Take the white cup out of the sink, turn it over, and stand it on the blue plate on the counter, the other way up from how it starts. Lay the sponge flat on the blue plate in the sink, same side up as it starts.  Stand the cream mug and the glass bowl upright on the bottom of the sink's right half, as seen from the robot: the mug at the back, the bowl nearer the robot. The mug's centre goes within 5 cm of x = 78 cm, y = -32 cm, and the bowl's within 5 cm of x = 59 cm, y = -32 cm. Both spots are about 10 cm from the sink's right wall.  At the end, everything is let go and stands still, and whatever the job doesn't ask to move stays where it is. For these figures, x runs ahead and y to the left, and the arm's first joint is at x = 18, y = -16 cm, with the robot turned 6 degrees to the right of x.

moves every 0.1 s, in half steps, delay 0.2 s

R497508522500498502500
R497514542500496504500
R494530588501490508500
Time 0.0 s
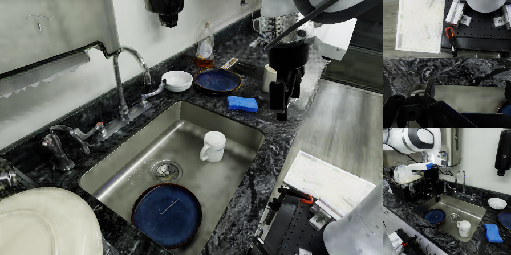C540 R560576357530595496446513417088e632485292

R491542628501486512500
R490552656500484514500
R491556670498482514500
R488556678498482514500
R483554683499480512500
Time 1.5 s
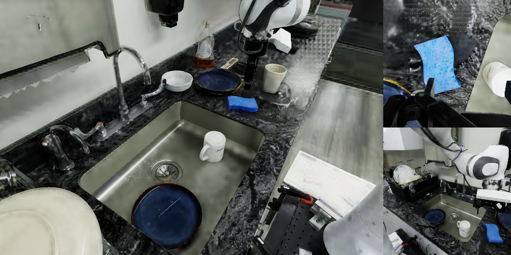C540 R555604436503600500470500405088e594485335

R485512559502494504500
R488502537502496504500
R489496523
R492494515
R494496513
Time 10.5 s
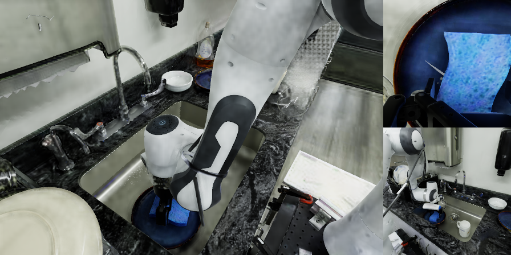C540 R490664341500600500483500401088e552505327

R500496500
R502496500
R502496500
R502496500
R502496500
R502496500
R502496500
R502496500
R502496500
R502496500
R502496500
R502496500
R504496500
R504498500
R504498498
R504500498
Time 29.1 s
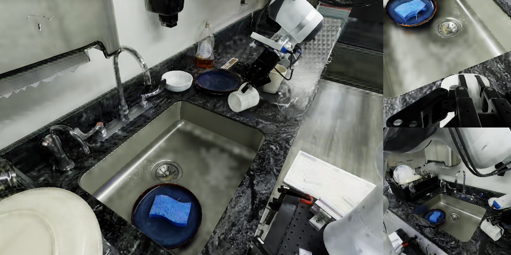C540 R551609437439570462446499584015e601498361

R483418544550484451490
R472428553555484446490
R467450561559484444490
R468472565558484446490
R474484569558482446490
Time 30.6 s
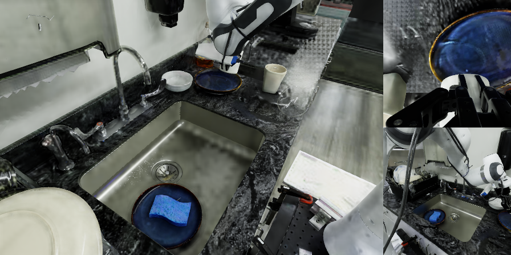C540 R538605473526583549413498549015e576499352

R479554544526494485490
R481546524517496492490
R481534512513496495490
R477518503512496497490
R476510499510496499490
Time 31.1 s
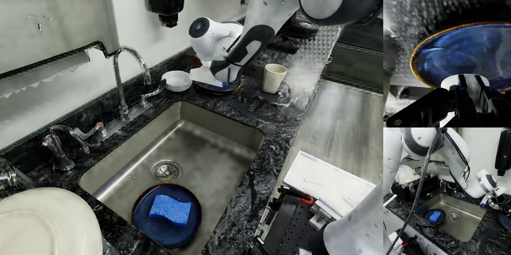C540 R535621477533574559411502546015e566508355

R478502499510496499490
R484498500510498499490
R486494502508498501490
R488492503506496501490
R489492505506496501527
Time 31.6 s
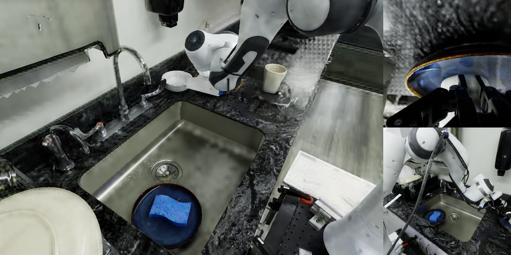C540 R533625475533572561412501547015e563511355

R489492505506496501527
R489492505506496501527
R491490505506496499519
R494490503504498498510
R496492502
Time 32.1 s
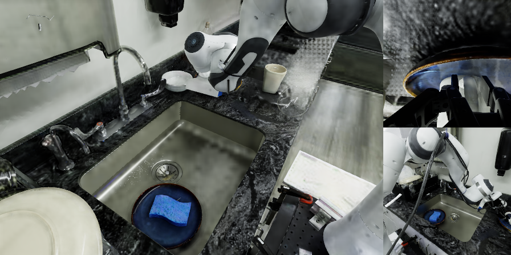C540 R532625476532572562411501546042e562512355

R498494502
R502496502
hold
hold
hold
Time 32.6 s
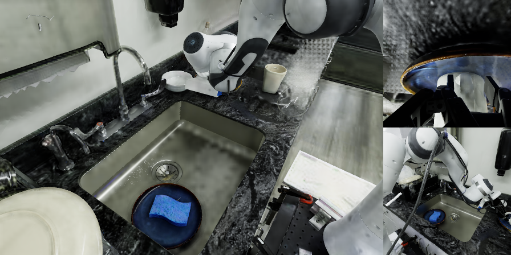C540 R532624476532571563411500545043e562511354

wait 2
R497478492
R492458485
R489432475
R490410465
R507390460494500499500
R523380456490500501500
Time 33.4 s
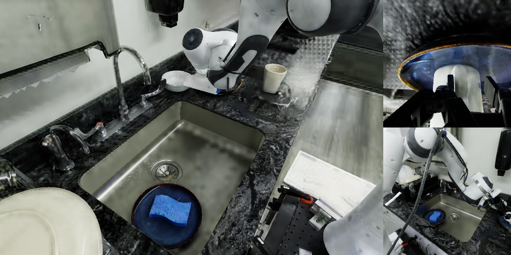C540 R529618476531570565411498545043e564508352

R573382462477502507500
R615388467466502514500
R652414475457502521500
R674434478453502527500
R676462476450500529500
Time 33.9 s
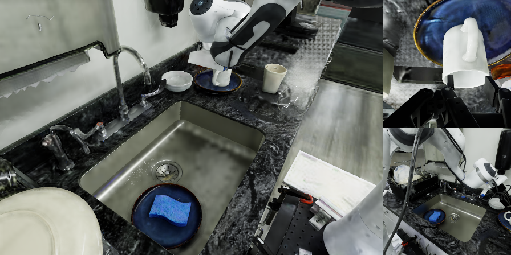C540 R540596477529576558412497547043e575498348

R668482477450498531500
R660496476450496533500
R653502479450496533500
R647502485452496533500
R638496494454496533500
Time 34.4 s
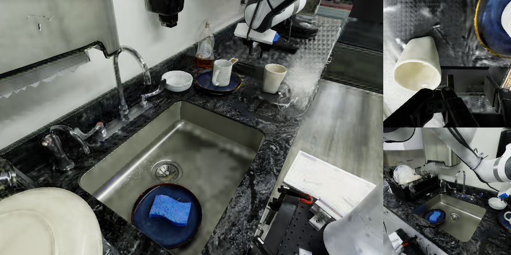C540 R577591478515594532415496552043e592492349

R615496501460496530500
R594500509465496528500
R559506513473494521500
R531508514480494518500
R503508512486494513500
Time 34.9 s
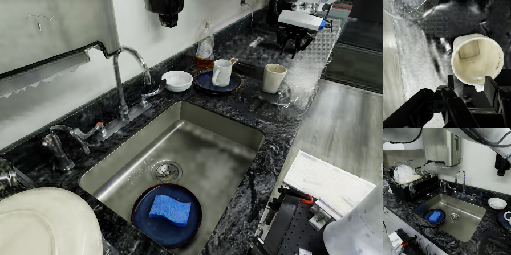C540 R605590477500600509416495555043e601493355

R485504508491494511500
R479502504495494509500
R480500500495494509500
R482500498495496507500
R484500496495496507500
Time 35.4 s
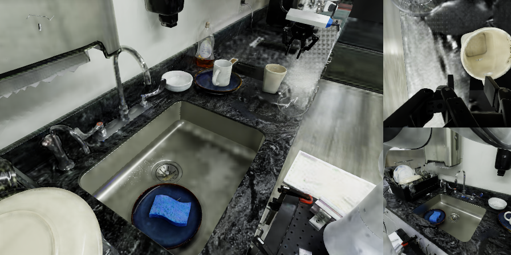C540 R607591479498600505416495554043e602497359

R488500499497496506500
R494500499
hold
hold
hold
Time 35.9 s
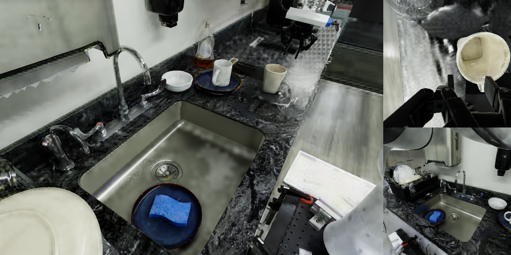C540 R605591478494600504415493552043e602497360

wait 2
R499520490
R498538480
R497564471
R495580469
R495586477
R496582485
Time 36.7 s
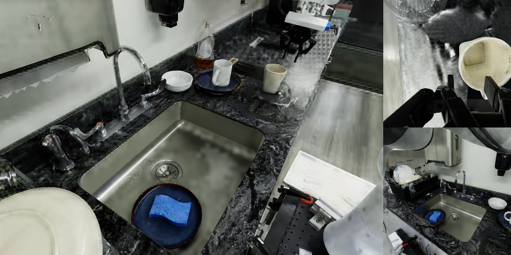C540 R605597476494600502415494552043e602498361

R495566491
R496552496
R498532498506500501460
R498518498506500501460
R498508498506500501460
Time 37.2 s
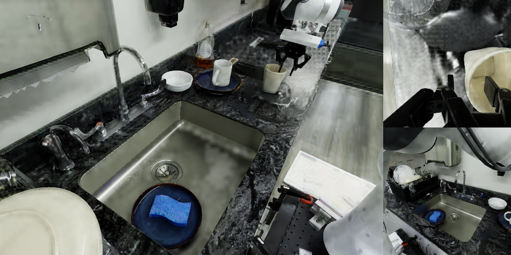C540 R604610474494600501415494552041e601500363

R500502496504500498470
R500502496504500498479
R501502494504500498488
R499500494504500498493
R499500492502502498493
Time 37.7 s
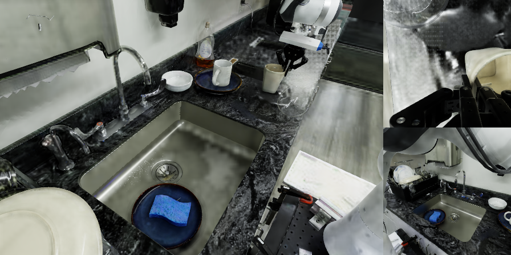C540 R604610475494600503415493552007e601500363

R499480494500500500493
R499462494
R500436496
R500410496
R503408494
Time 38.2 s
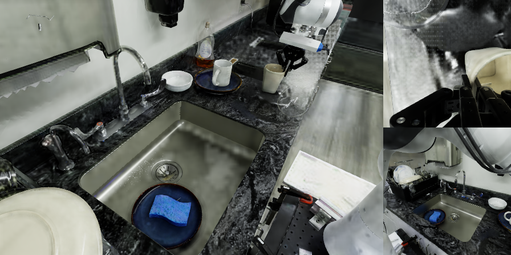C540 R604610475494600504415492552007e601498361

R506414497
R508438499
R508458501496502496493
R508472503496502496493
R508476503496502496493
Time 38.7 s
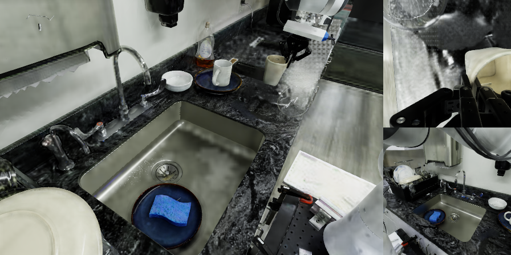C540 R603600474492600505415490552007e602495358

R510476503496502496493
R510476503496502496493
R507478505496502496493
R504482504
R502490504
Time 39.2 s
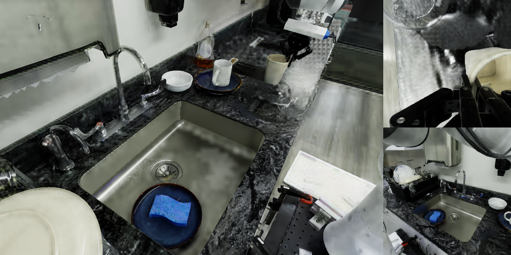C540 R604598473493600504415492552007e602495358

hold
hold
R500506502
R500506502
R500506502
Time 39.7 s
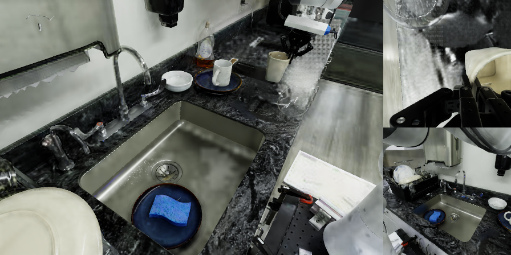C540 R604596474494600503415493552007e602495358

R500506502
R500504502
R500504502
hold
hold
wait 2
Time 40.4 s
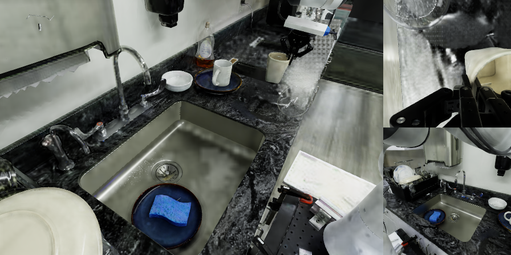C540 R604597474494600503415493552007e602495358

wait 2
R481500492500498500493
R462500480500494500493
R425500455500488500493
R393502429500484500493
R368500406502480502493
R355496391502478502493
R354494383504476502493
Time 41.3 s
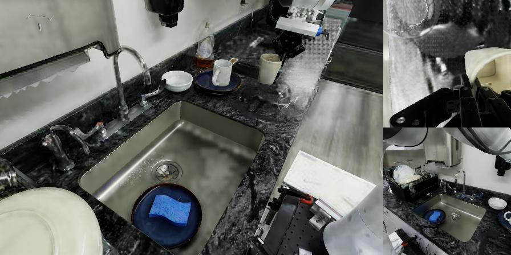C540 R590598469495600502411495546007e599494355

R359492379504476502493
R363494380504476502493
R367494380504476502493
R369496382504476502493
R370496386504476502493
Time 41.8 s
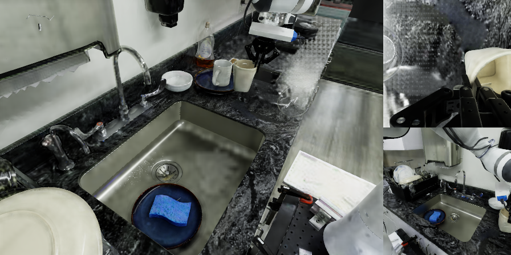C540 R560598452494600501405494531007e594489345

R370496388504476502493
R372498391502476500493
R373514393502478500493
R377530397504478500493
R393566411504480502493
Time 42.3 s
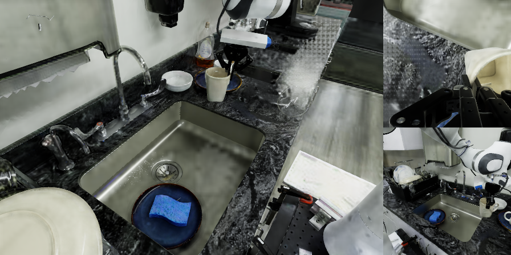C540 R532599433494600499401494515007e590487339

R408600423504482502493
R440638447502488500493
R464664466500492500493
R486670482
R497666494
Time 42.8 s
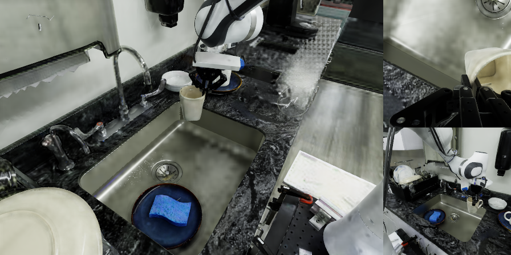C540 R514616420493600500400494504007e582491341

R500638496
R500612496
R496574496
R494546497
R490520497
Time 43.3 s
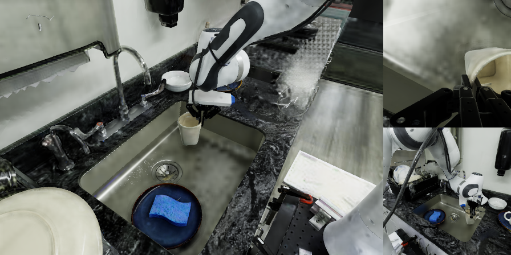C540 R515643419495600500400495504007e573500351

R490506497
R493502495499498506529
R495502493500498504529
R495502493500498504529
R497504492500498504520
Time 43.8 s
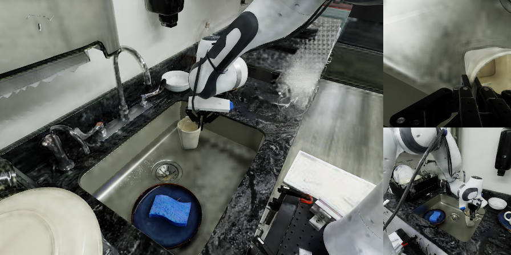C540 R514645420495600501400495504017e572502353

R499506488498498504511
R501508488
R505508489
R507506493
R507504495
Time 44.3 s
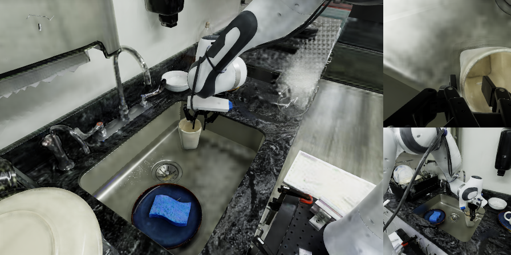C540 R512645419493600500400493503037e572502353

R504502496
hold
hold
hold
hold
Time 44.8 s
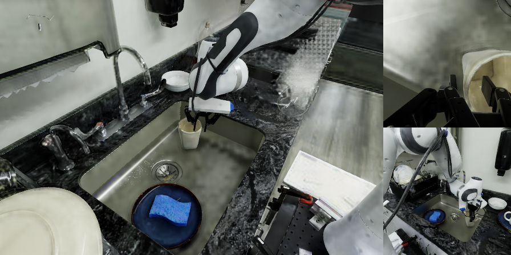C540 R513646419493600500400493503037e573502353

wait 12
R502476500
R504454500
R512426499
R525406497
R572402506498496502500
R617408517498490504500
R656416526497488506500
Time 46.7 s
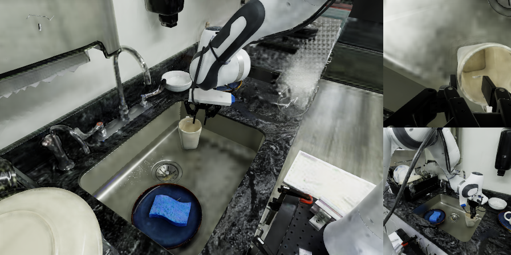C540 R514635421491600501400491503037e578497349

R672422528495486507500
R672422524495484507500
R665422521497484510500
R659422520497482510500
R655422522497482510500
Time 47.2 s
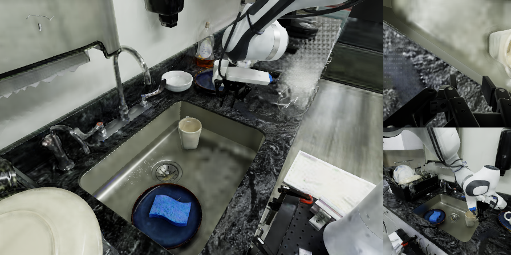C540 R544620429485599500401485495037e592488342

R654422524495482509500
R652422527495484511500
R647422531495484511500
R645422537497484512500
R624430538497484510500
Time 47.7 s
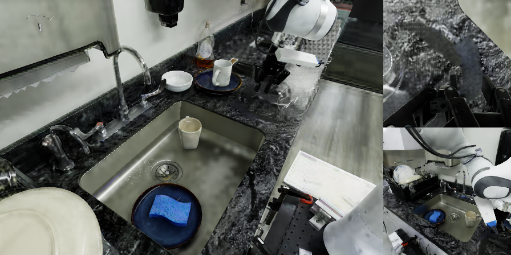C540 R575606435479598497403479486037e603484335

R609440537497486510500
R575456529495490506500
R552470524496492504500
R526484519496494502500
R510494515496496502500
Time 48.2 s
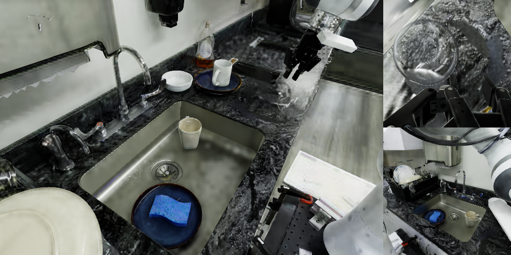C540 R595595439473596496406473479037e608483333

R505500513
R505502513
R507502513
R507502513
R507502513
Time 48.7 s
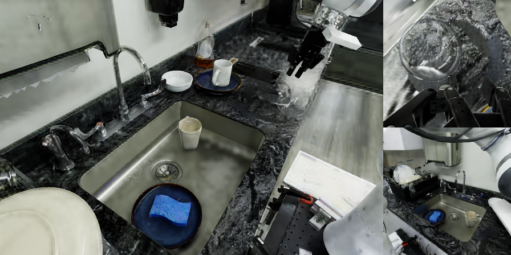C540 R596594440473596496406472478037e608483333

R505504511
R503502506
hold
hold
hold
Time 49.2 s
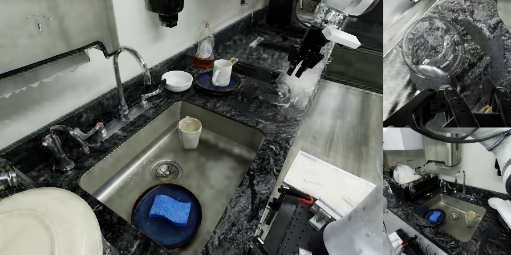C540 R597594442473596494406472478037e608484336

R498498496
R498498496
R498498496
R498498496
R498498496
R498498496
R498498496
R498498496
R498498496
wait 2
R500500496
R500502496
hold
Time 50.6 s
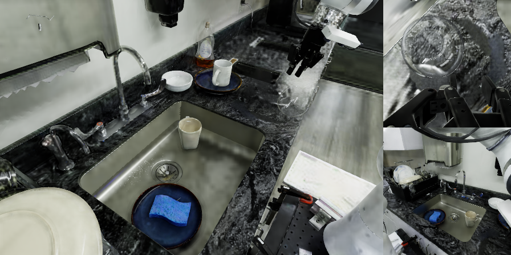C540 R597594442473596494407472478037e608484336

hold
hold
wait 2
R501518488499500506500
R503534472497500512500
R498558462496500516500
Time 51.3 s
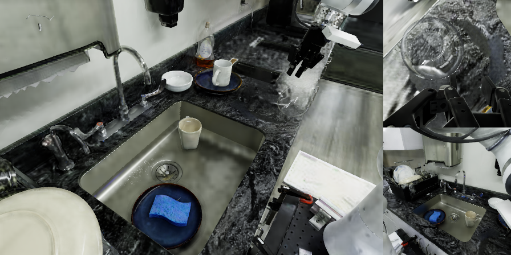C540 R597594441472596493407472478037e608484336

R497572459498500518500
R489578473501500512500
R485580486501500506500
R484570500
R483560508
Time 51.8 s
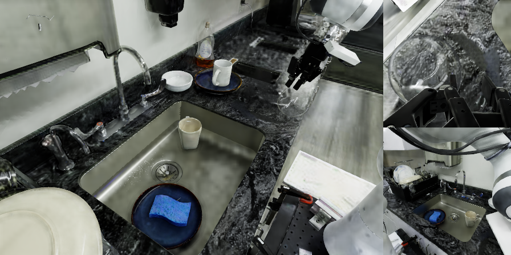C540 R595605432464593490409463480037e608484336

R486542515504500500464
R490528517504500500464
R496518518504500500466
R498512516504500500475
R498512516504500500485
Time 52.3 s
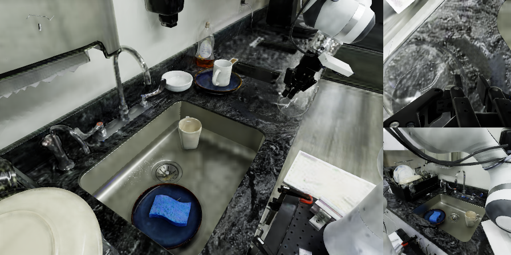C540 R593611431464593490410462480016e607485339

R498512516504500500494
R498512514502498500495
R501512510502498500495
R503492508
R503472506
